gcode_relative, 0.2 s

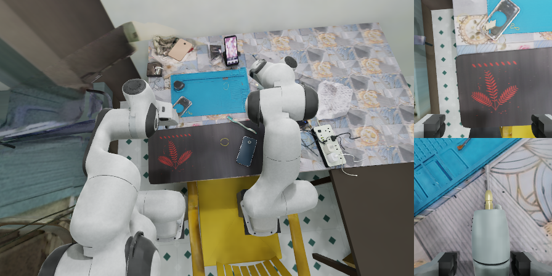R 629 -346 22, 10 18 -98, 79 -61 -3, 49. L 323 222 288, -5 1 -100, -3 -100 -1, 78. Camera -25 14 1106, 33 0 -95, -6 -100 -2

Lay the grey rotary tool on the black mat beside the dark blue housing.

T1 G91 G1 X0.2 Y-0.4 Z-0.2 A0.0 B-0.2 C0.0 S39.1
